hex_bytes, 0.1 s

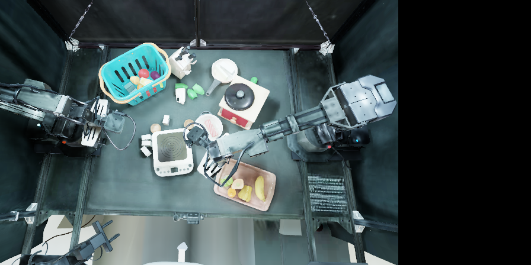R 48 755 109, -5 100 0, -64 -3 -77, 62. L -305 725 209, 25 97 -5, 19 0 98, 63. Camera 876, -1 96 27, 100 1 0

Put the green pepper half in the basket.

82380780680080E7FC010800800800800800800000
